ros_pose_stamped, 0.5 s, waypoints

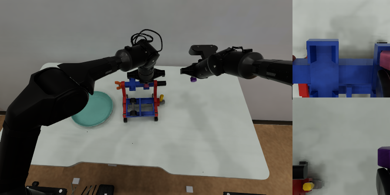R 461 -175 205, 57 10 -81, 12 -99 -4, 8. L 450 16 159, 34 2 -94, 12 -99 2, 8. Camera 10 -9 658, 58 3 -82, 6 -100 0
right_pose: {position: {x: 0.4612, y: -0.1752, z: 0.2052}, orientation: {x: -0.951, y: -0.052, z: -0.304, w: 0.036}}
right_gripper: {position: 0.0078}
left_pose: {position: {x: 0.4504, y: 0.0158, z: 0.1594}, orientation: {x: 0.983, y: 0.059, z: 0.174, w: 0.001}}
left_gripper: {position: 0.0076}

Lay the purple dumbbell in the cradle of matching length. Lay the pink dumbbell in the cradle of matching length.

right_pose: {position: {x: 0.4610, y: -0.1753, z: 0.2055}, orientation: {x: -0.950, y: -0.052, z: -0.304, w: 0.038}}
right_gripper: {position: 0.0000}
left_pose: {position: {x: 0.4454, y: 0.0167, z: 0.1649}, orientation: {x: 0.983, y: 0.061, z: 0.173, w: -0.002}}
left_gripper: {position: 0.0231}
